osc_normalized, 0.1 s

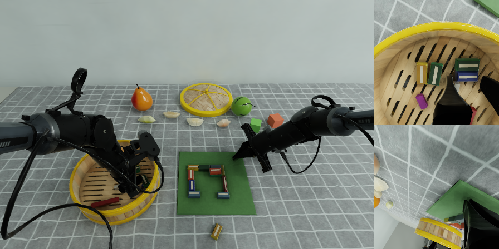R 382 -130 19, 10 60 -79, -89 -30 -34, 0. L 290 160 38, 10 -14 -99, -88 -48 -2, 45. Camera 4 27 507, 73 -1 -68, -1 -100 0

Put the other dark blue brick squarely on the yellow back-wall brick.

[0.000, 0.000, 0.000, 0.000, 0.000, 0.000, 1.00, -0.002, 0.000, -0.013, 0.000, 0.000, 0.000, 0.08]
